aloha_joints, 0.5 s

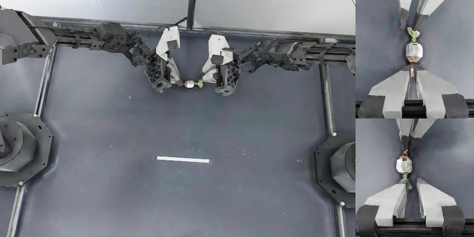R joints -45 25 23 -103 -30 68, 253 -43 31, -3 69 -72, 100 5 0, 11. L joints 43 30 16 106 -38 -89, 239 28 17, -18 -71 -68, -94 -9 34, 4. Camera -160 16 858, 32 1 -95, 6 -100 1
[0.757, 0.528, 0.286, 1.844, -0.655, -1.558, 0.06, -0.788, 0.437, 0.404, -1.803, -0.531, 1.183, 0.18]

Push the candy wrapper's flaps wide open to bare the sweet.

[0.757, 0.531, 0.281, 1.838, -0.653, -1.549, 0.00, -0.772, 0.448, 0.369, -1.805, -0.533, 1.200, 0.16]
